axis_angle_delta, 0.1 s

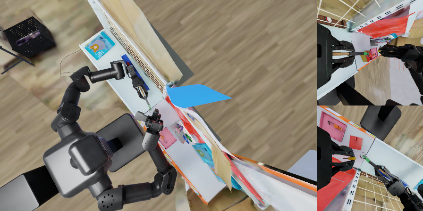R 433 15 184, 18 30 -94, 79 53 32, 14. L 432 163 119, -10 -86 -50, -99 12 -1, 16. Camera 418 -52 1194, 6 10 -99, 84 -55 0

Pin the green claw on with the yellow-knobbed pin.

right position: -0.8 0.8 0.8; rotation: 0.36 -0.36 0.86 4.0; gripper: 0.0
left position: 0.2 0.0 0.1; rotation: -0.13 0.92 -0.37 0.3; gripper: 0.0
